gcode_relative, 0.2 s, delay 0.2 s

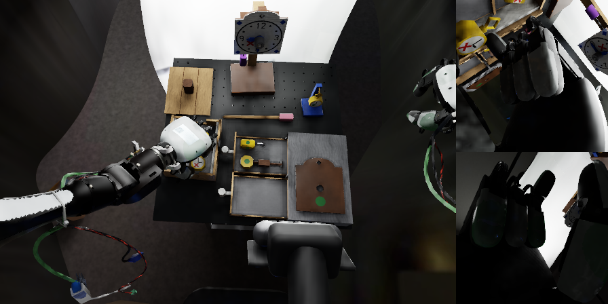R 459 -284 233, 38 52 -76, -92 19 -34, 30, tips 40 99 68, 43 47 77, 23 76 1, 39 72 -12, 53 71 -25. L 362 171 66, -22 -49 -85, 83 -55 10, 34, tips 33 -102 76, 36 -46 84, 15 -76 10, 30 -76 -4, 44 -76 -15. Camera 114 81 784, 36 2 -93, 6 -100 0

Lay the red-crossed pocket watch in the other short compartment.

T1 G91 G1 X0.0 Y0.0 Z0.0 A0.0 B0.0 C0.0 S36.0
T2 G91 G1 X-1.0 Y-1.0 Z-5.1 A0.1 B0.3 C0.0 S0.0
